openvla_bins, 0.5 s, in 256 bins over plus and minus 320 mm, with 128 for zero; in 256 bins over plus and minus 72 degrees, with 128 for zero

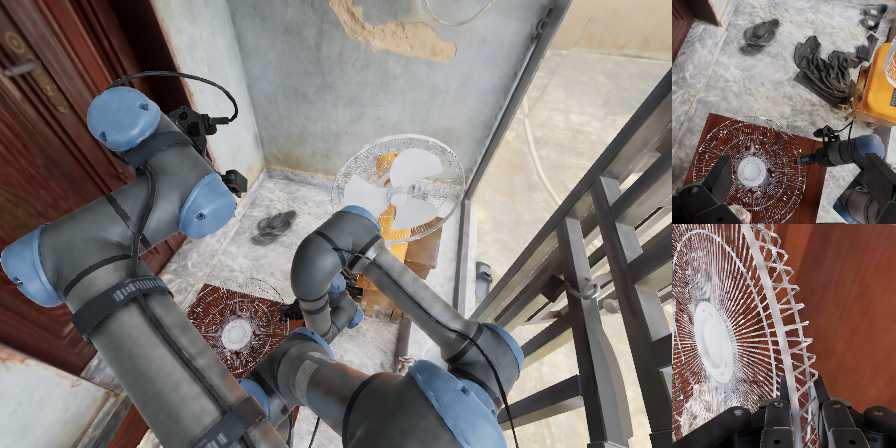R -199 366 1228, -65 57 51, 74 32 59, 15. L -248 -63 677, 1 20 98, 100 -2 0, 88. Camera 1153, 0 -63 -77

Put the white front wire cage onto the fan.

108 84 111 135 148 128 1 128 128 128 128 128 128 255
